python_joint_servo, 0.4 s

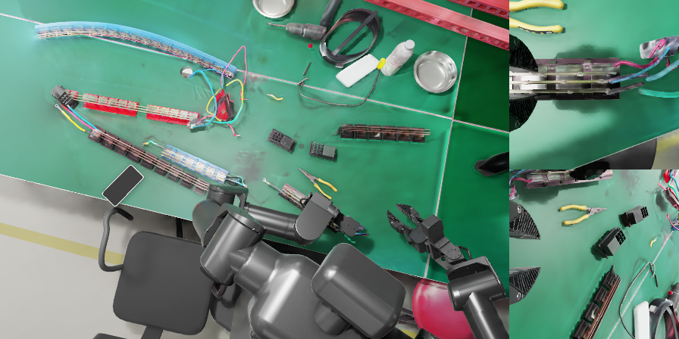R joints -12 -70 46 -120 -35 21 21, 343 -151 188, 27 65 -71, 93 -38 1, 30. L joints -10 24 -70 -112 -66 69 -80, 217 51 72, -1 -8 -100, -100 3 1, 24. Camera 77 220 1512, 10 6 -99, 54 -84 1
right.servo_j([-0.207, -1.222, 0.809, -2.089, -0.614, 0.373, 0.372])
right.gripper.move(0.030)
left.servo_j([-0.183, 0.424, -1.216, -1.947, -1.145, 1.209, -1.395])
left.gripper.move(0.024)

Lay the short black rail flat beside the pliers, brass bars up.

left.servo_j([-0.180, 0.382, -1.210, -1.882, -1.116, 1.180, -1.348])
left.gripper.move(0.000)
